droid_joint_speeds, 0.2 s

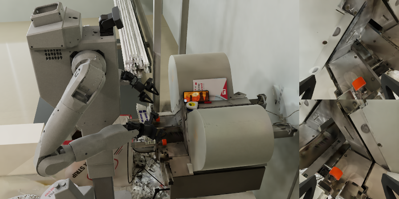R joints 38 -19 14 133 5 -30 11, 342 -93 169, 76 42 -49, 52 -85 9, 89. L joints -41 25 8 -130 8 25 24, 366 234 170, 75 -43 -51, -54 -84 -8, 89. Camera 68 -1468 1340, 13 82 -56, 99 -15 0

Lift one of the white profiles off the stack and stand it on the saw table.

[-0.07, -0.19, 0.19, 0.00, 0.08, -0.12, 0.18, 0.01, -0.13, 0.26, 0.05, 0.00, 0.01, -0.10, 0.24, 0.01]
